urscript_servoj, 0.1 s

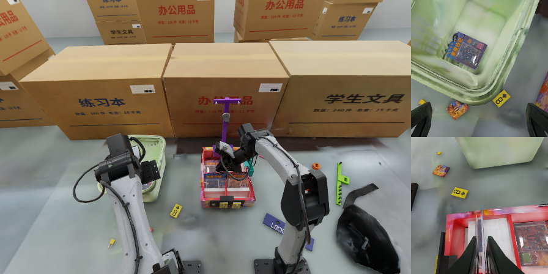R joints 14 107 94 -68 -51 -65, 332 20 192, -10 78 -62, 98 -3 -19, 12. L joints 24 73 87 -78 1 2, 248 311 273, 42 17 -89, 38 -93 0, 94. Camera -71 69 822, 68 1 -73, -1 -100 -2
servoj([0.2530, 1.8723, 1.6338, -1.1831, -0.8884, -1.1292]) # right
rq_move(225) # right
servoj([0.4249, 1.2687, 1.5263, -1.3636, 0.0138, 0.0345]) # left
rq_move(12) # left

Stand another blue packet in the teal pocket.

servoj([0.2511, 1.8771, 1.6560, -1.2138, -0.8903, -1.1547]) # right
rq_move(227) # right
rq_move(10) # left
